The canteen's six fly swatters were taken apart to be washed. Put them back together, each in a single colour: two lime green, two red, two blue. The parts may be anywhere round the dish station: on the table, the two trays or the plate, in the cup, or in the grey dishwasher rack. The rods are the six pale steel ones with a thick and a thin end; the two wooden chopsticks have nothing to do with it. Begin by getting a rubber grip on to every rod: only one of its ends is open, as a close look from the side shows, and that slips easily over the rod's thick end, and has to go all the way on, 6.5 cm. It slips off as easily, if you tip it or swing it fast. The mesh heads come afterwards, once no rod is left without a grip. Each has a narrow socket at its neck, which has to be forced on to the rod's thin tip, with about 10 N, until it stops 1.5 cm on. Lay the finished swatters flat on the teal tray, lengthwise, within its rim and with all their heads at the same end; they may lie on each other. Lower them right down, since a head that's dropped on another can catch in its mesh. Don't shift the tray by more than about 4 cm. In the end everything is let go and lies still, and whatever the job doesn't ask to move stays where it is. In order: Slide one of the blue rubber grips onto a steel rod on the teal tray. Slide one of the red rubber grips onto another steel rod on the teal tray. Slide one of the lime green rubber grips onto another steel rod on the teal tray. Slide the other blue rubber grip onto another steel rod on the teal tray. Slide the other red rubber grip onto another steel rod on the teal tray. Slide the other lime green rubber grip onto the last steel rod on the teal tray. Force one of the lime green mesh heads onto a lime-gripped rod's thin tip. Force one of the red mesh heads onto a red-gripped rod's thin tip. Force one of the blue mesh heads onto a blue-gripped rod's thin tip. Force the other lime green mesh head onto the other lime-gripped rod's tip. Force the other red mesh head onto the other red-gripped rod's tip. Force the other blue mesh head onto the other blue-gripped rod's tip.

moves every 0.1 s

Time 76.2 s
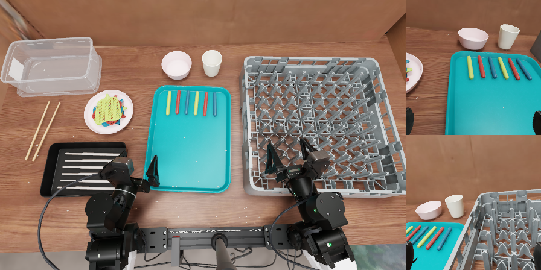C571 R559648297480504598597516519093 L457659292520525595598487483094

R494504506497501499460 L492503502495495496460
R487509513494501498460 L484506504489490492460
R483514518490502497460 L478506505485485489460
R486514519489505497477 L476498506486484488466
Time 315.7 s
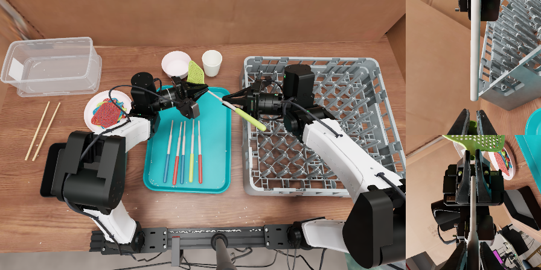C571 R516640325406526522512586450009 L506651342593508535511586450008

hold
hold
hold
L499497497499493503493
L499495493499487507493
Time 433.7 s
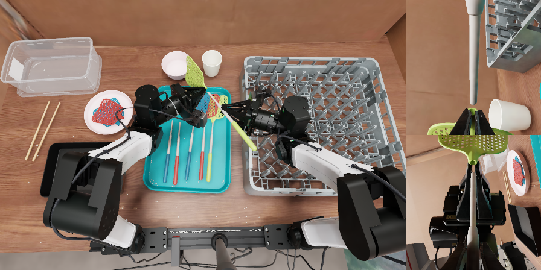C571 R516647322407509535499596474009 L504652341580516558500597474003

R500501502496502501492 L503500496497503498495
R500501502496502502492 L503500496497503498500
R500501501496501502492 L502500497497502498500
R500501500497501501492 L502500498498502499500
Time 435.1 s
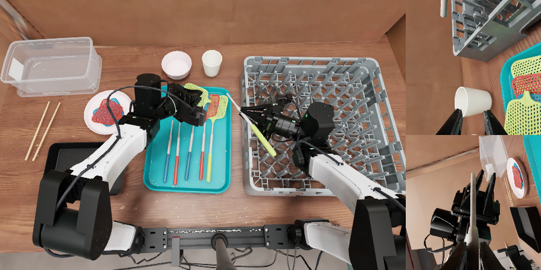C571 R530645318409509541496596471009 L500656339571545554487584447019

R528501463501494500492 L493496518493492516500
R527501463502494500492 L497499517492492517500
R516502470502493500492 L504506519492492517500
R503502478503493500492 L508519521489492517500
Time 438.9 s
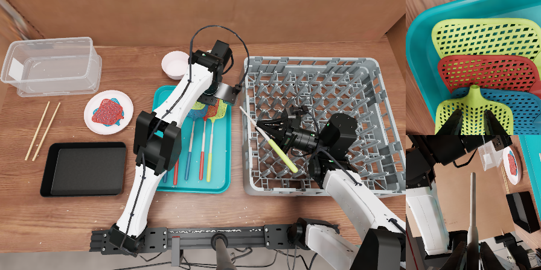C571 R538644308407508537497596471009 L509687352504598518472518406019

L499517502
L498515501
L497517499498502500500
L497517499498502501500
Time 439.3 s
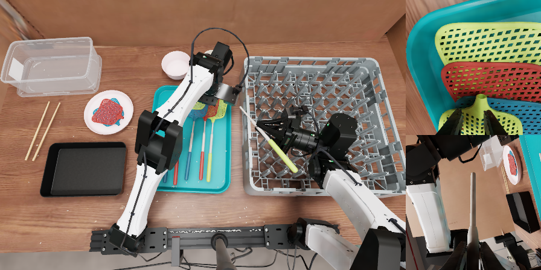C571 R538644308407508537497596471009 L510690354505598519472520406019

L496518497497502501500
L496517498498502501500
L496516498
L495516498497502501500
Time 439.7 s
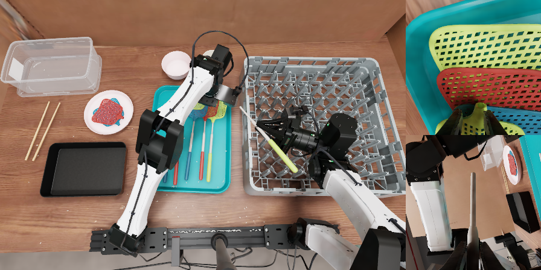C571 R538644308407508537497596471009 L510692354505598519471519406019

L495517498497502501500
L496514498
L496508499
L496505500
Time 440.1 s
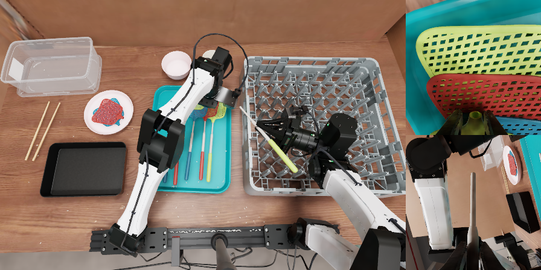C571 R538644308407508537497596471009 L509695353504598517471518406019

L496505499
L496505499
L496505499
L497504498
L499502499
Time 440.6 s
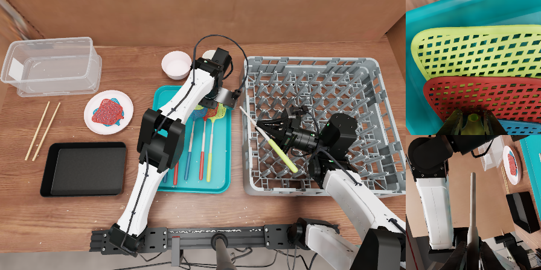C571 R538644308407508537497596471009 L509696353504598517469518406019

hold
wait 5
L499500499
L498500500
L498500500500500500494
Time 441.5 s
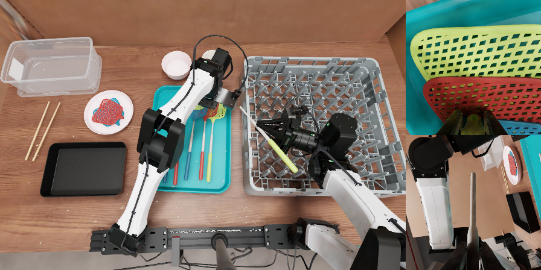C571 R538644308407508537497596471009 L509696353504598517469517407018

L499501500500500500494
L499501501500500500484
L499500502500500500487
L499500502500500500492
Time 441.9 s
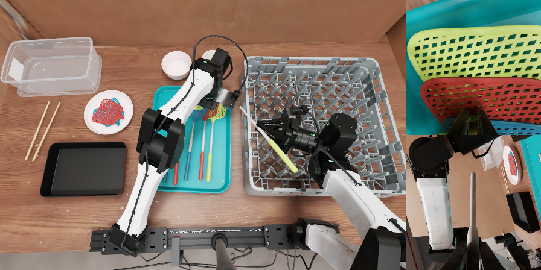C571 R538644308407508537497596471009 L509696353505599516469517407009

L499500502500500500492
L499500502500500500492
L499500502
L500493505
L502486508
L501472506
L500459502504499499493
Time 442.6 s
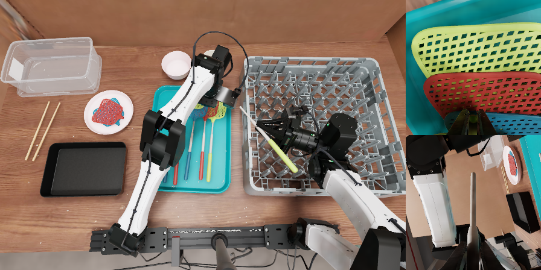C571 R538644308407508537497596471009 L509694353504599513468514406008

L500461502505499499493
L498457501511502493493
L497447502518504487493
L493440496520506484493
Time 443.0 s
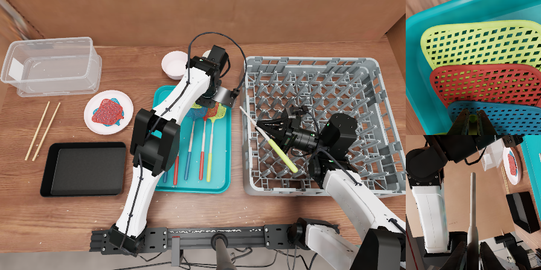C571 R538644308407508537497596471009 L508689352511597521468523408008

L491439495521508483493
L493448493520509483493
L494457489518510484493
L495460487517510484493
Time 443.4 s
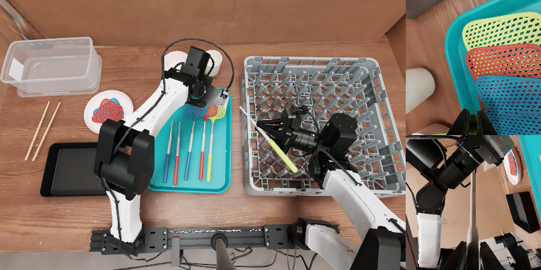C571 R538644308407508537497596471009 L505678352531587539468548419008

L495458488518510483493
L496455488519510482493
L497455488519510482493
R488501505501499500492 L499458486519511482493
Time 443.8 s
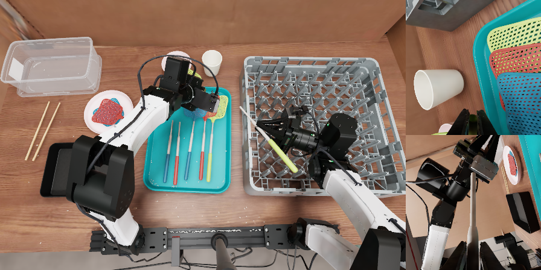C571 R538644308407508537497596473009 L503669350550569552473569433008

R476502510501498500492 L500460485518511482493
R466507514497497500492 L501463483518511482493
R464510518494498500492 L503464482518511482493
R466505522497499500492 L504467480517511483493
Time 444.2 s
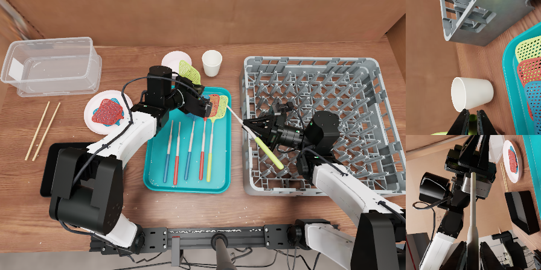C571 R528646310406508533499596473009 L502661348567546558482586452008

R469500524 L505470480515510484493
R476499521 L504474483511508487493
R481500519499500500492 L505477483509507487493
R483499518 L506477485510506487493
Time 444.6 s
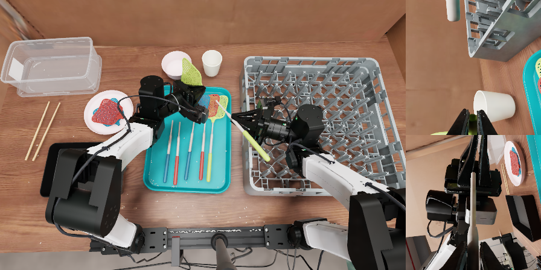C571 R522647315406508532499596473009 L504657344577527558490594468008

R484500517 L505481485508505488493
R487499513 L504488487504504491493
R489499512501499500492 L501494491500502494493
R489499512 L500497495498500496493
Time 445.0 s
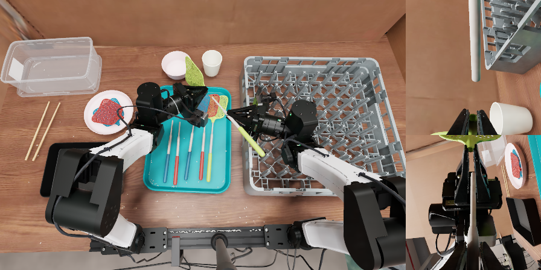C571 R519647318406508532499596473009 L505653341581517555496597476008

R488499512 L499498497498499497493
R488500511501498501492 L499498498
R489499512 L499498498
R490500510 L499498499
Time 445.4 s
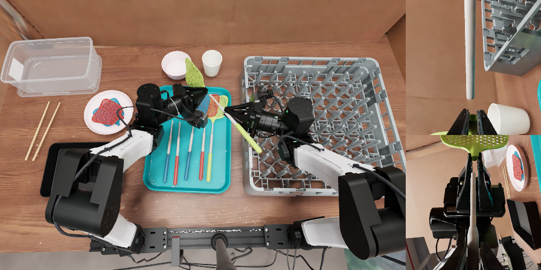C571 R517648321405508531499597474009 L505653341582517555498597474008

R492499507 L499496500
R493498505 L499496501
R493498505 L499496501
R493498505 L499496501
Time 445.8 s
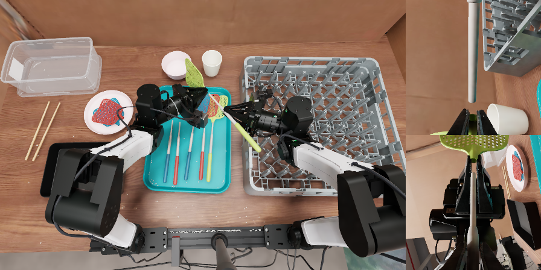C571 R517648321405508531499597474009 L505653341582516555499596473008

R493498505 L499497500
R495499503 L499497500
R497500502 L499497501
L499496501
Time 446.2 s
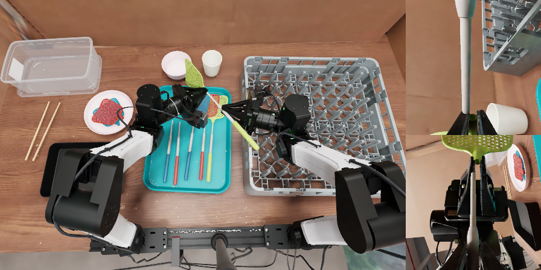C571 R516648322405507530499597474009 L505654341581517556499596473008

L500496500
L500496500
L500496500
L501497500
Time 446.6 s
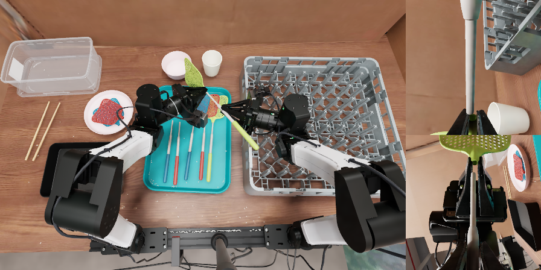C571 R515648322405507530499597474009 L505653341581516556499596474008

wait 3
R501500501498500500492 L501499500499500500493
R501500502496501500492
R501501503495502501492 L501499499498501499493
R502501503495502501492 L502500499497501498493
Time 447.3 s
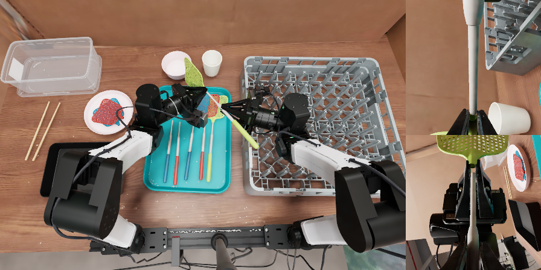C571 R515647323405508531498596472009 L505653341581516556499596474008

R502501502496502501492 L502500499497501498493
L502500499498501498493
L502500499
L502500499
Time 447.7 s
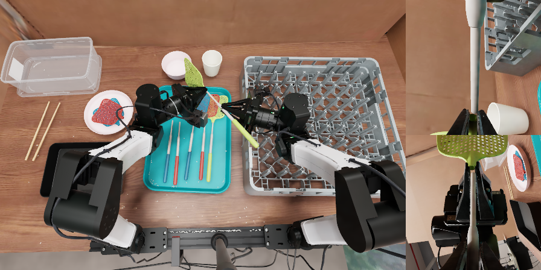C571 R516647323405508532498595470009 L505653341581516556500596472008

hold
L502500499
L502500499
hold
